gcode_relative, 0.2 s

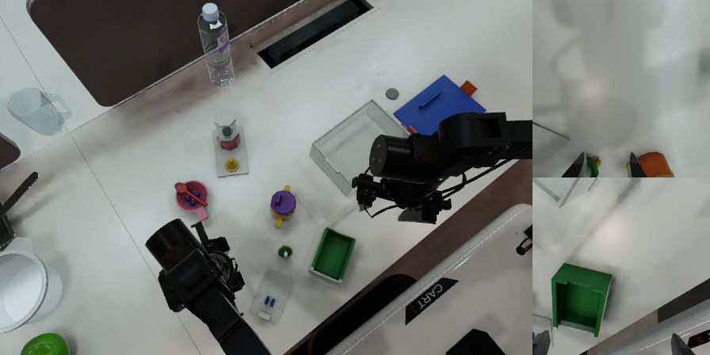R 233 5 128, -2 19 -98, -73 -67 -12, 76. L 327 296 86, 16 -23 -96, 97 -17 20, 26. Camera 206 291 772, 30 -21 -93, -57 -82 0

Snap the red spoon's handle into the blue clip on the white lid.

T1 G91 G1 X0.0 Y0.3 Z-0.7 A-0.2 B-0.6 C0.2 S74.7
T2 G91 G1 X39.2 Y-4.6 Z1.4 A6.7 B-1.4 C-12.4 S25.1
